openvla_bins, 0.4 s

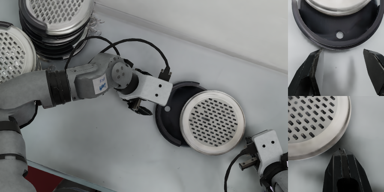R 238 101 969, -28 -51 81, 92 -38 8, 0. L 21 11 952, 52 35 78, -35 92 -18, 51. Camera 991, 0 -17 -98

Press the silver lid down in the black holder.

128 128 128 128 128 128 0 126 128 128 128 128 128 161
